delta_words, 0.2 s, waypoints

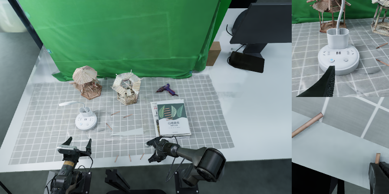R 97 1013 220, 0 100 0, 89 0 45, 3. L -332 885 281, 8 28 96, 100 1 -9, 100. Camera 1025, 2 84 54, 100 -2 0

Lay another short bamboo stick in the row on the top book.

R left 2 up 10 away 2 ccw 1 close 3 L right 0
